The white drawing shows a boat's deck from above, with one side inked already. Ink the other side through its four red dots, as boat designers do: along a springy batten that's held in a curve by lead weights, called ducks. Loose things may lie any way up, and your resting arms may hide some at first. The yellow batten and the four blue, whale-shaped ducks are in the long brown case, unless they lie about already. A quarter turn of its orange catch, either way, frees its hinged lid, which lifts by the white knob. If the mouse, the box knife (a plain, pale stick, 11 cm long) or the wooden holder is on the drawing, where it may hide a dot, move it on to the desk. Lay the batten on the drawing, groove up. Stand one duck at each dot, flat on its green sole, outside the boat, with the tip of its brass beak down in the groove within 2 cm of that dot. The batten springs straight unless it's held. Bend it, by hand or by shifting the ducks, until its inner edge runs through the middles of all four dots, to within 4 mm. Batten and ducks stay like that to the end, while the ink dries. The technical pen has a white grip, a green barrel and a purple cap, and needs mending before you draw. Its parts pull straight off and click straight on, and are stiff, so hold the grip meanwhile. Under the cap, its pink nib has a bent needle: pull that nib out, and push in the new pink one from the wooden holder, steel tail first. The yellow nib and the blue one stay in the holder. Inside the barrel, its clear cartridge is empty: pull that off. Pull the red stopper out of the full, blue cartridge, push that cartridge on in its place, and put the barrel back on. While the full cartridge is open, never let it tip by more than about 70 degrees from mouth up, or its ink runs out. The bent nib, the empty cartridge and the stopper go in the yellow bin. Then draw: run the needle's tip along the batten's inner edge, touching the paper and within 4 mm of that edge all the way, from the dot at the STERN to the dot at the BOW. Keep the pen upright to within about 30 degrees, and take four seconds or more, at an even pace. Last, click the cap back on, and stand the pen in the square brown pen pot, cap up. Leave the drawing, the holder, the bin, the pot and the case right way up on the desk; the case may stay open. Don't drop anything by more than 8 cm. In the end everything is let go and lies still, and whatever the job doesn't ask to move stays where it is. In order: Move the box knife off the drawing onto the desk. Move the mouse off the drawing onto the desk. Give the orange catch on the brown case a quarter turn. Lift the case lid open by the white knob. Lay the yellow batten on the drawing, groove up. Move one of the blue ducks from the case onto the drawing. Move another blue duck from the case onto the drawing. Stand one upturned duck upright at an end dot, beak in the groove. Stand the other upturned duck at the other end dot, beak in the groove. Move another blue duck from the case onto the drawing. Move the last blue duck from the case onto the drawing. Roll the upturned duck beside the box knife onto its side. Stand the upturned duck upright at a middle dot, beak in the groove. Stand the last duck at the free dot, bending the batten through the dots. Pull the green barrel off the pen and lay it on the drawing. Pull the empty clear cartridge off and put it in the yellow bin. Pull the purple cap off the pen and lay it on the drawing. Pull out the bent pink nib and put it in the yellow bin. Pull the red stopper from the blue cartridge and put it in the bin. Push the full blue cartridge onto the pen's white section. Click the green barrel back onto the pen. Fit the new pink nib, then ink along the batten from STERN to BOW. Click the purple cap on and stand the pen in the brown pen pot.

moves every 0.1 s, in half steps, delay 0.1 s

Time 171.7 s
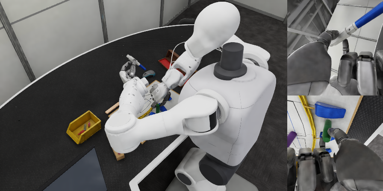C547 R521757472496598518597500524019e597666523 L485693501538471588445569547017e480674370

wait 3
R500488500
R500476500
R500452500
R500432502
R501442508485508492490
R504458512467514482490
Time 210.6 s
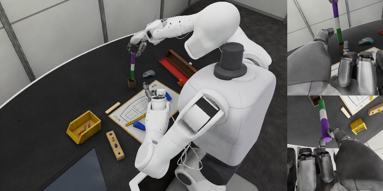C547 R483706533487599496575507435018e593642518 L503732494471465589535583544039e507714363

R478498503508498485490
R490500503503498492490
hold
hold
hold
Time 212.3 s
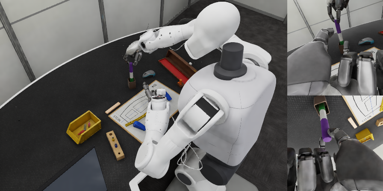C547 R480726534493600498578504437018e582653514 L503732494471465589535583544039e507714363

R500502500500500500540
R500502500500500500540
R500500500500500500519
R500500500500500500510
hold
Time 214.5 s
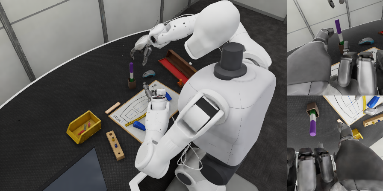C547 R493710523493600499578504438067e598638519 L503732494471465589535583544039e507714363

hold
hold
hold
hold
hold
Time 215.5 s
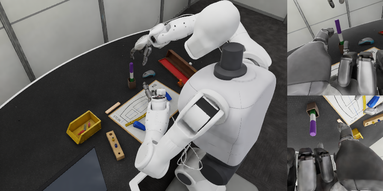C547 R493710523493600498578504437067e598638519 L503732494471465589535583544039e507714363

done
